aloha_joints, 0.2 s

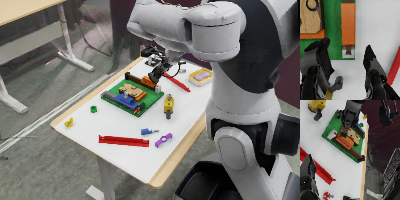R joints 6 -33 -61 -68 -72 14 -79, 343 -271 207, 2 97 -25, 67 17 72, 108. L joints 2 -106 39 -75 -93 51 34, 383 -97 102, 51 -1 -86, -3 -100 -1, 47. Camera -219 846 883, 43 -64 -64, -83 -56 0
[0.027, -1.849, 0.685, -1.313, -1.618, 0.892, 0.599, 0.39, 0.105, -0.581, -1.066, -1.184, -1.251, 0.242, -1.378, 0.90]

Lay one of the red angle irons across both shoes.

[-0.016, -1.798, 0.690, -1.368, -1.579, 0.846, 0.543, 0.73, 0.135, -0.572, -1.081, -1.220, -1.296, 0.251, -1.325, 0.57]
